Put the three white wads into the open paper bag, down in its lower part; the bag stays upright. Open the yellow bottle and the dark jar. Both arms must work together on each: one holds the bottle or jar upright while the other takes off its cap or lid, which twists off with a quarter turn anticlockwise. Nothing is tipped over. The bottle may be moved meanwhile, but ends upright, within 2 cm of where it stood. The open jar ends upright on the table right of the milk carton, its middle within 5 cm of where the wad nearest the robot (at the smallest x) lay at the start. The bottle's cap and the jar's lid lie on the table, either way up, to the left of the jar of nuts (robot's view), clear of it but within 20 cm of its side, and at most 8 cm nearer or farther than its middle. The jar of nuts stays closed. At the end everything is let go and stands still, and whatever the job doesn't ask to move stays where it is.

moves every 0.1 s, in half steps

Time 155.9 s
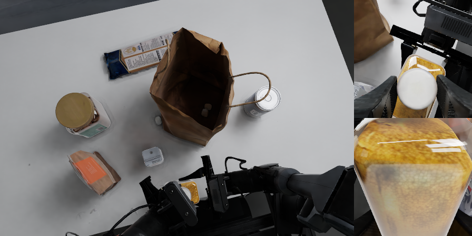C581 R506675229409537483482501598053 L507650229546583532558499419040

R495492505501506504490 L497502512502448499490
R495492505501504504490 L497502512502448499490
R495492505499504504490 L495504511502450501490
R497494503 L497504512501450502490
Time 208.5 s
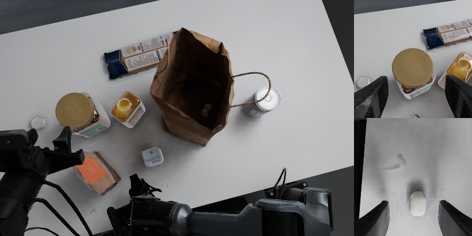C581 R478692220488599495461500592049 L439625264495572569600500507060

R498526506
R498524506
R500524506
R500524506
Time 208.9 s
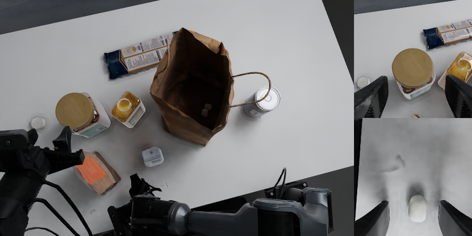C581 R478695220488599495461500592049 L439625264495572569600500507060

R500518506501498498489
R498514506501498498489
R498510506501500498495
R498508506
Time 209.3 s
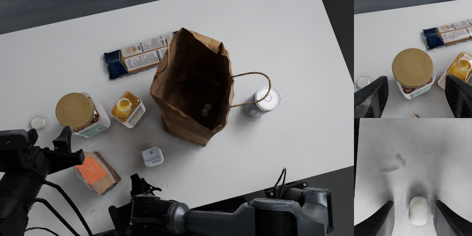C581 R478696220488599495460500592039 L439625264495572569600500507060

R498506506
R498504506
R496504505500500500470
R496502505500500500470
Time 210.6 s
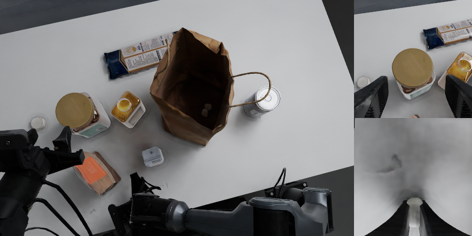C581 R478697220489599495460500592009 L439625264495572569600500507060

R502478501500500500495
R504456501500500500495
R507418519499502502495
R506384533500502506495
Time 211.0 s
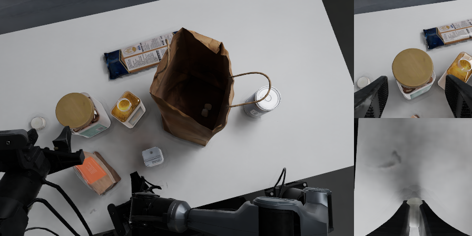C581 R478691222489599495461500592008 L439625264495572569600500507060

R506366554501504513495
R509366567500506515507
R515372575502508517500
R518376578501508519500
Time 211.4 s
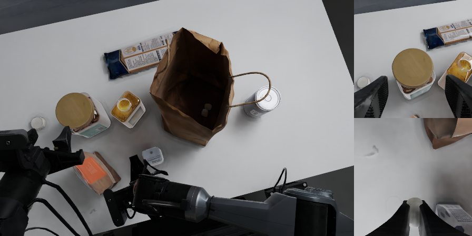C581 R479671233480598496465497594008 L439625264495572569600500507060

R521384574501508519500
R522392572499506518500
R521404562499506518500
R521414553500506516500
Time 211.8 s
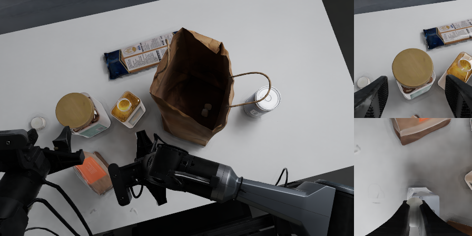C581 R482656246471596497470494595008 L439625264495572569600500507060

R522420549502506517500
R522422548502506517500
R524422548501506519500
R524422548501506519500
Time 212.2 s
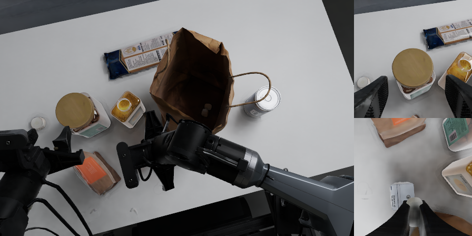C581 R485646255462593499475491597008 L439625264495572569600500507060

R526422549503506519500
R529422547503504519500
R531424548503506519500
R532424548503506519500
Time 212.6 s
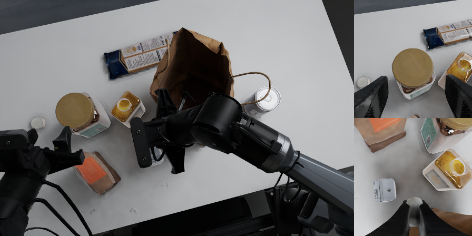C581 R489636265453588502481488597008 L439625264495572569600500507060

R534428551505506520500
R536432551505506518500
R539442556506508516500
R540450559504508516500
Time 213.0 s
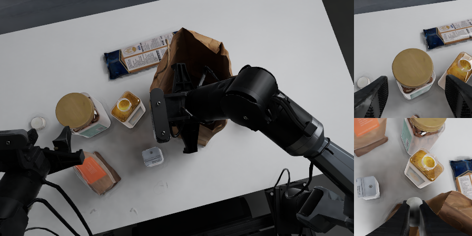C581 R495628275446584506487484598008 L439625264495572569600500507060

R543464562503508511500
R545474562504508509500
R544490560502506507500
R542504559501504504500
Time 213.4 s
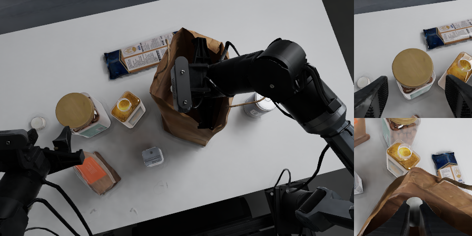C581 R502625287442581511493482598008 L439625264495572569600500507060

R532526550498502499500
R524548542493498494500
R510570525490496491500
R502582515489494489500
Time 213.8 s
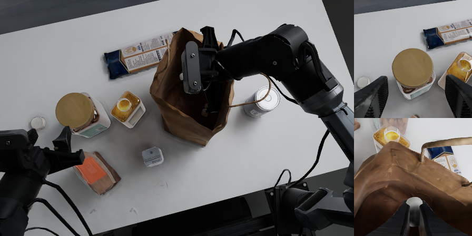C581 R506633294445583508493486599008 L439625264495572569600500507060

R498586506487490486500
R496584505490490485500
R498582501495486482500
R501582496498482477500
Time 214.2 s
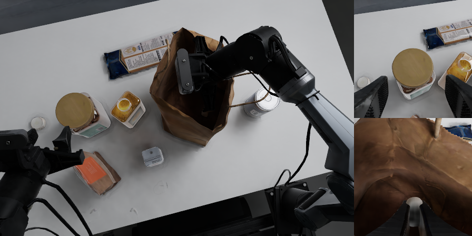C581 R506647295452588500486493599008 L439625264495572569600500507060

R501580496499486473500
R501578496498494468500
R509566496496510468500
R520552501498524468500
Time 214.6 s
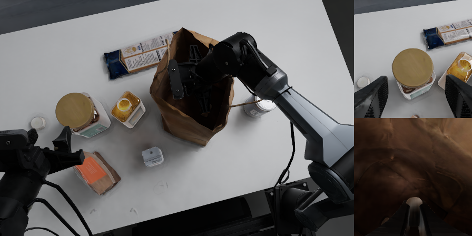C581 R508660296467595498484497599008 L439625264495572569600500507060

R535540501503532466500
R544536499506532464500
R549538497511530461500
R551536497514530462500
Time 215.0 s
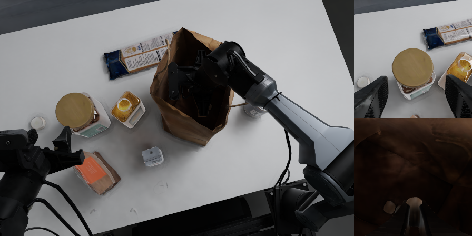C581 R515666296486599505501495600008 L439625264495572569600500507060

R549536501520528464500
R543534508525528468500
R533540509530526475500
R523546506530524481500
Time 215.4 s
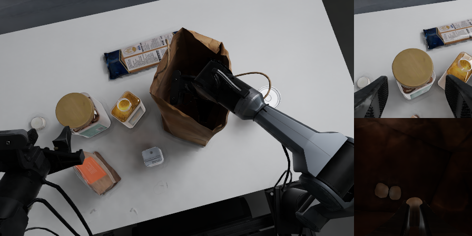C581 R522674296507598517514482597008 L439625264495572569600500507060

R516550494514518485500
R511546489501514488500
R506532487496508493500
R507526483492506492500
